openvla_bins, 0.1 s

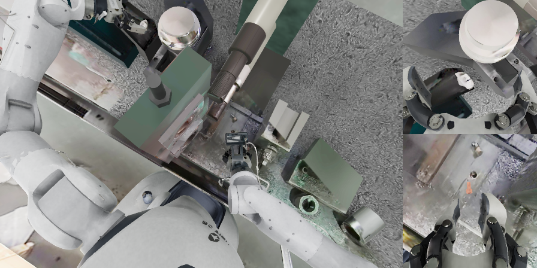R 117 45 903, -3 -56 83, 100 -4 1, 28. L -179 -363 762, 77 -16 62, 34 92 -19, 126. Camera 966, 0 -18 -98

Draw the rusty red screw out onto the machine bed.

128 128 124 128 128 128 56 128 128 128 128 128 128 255
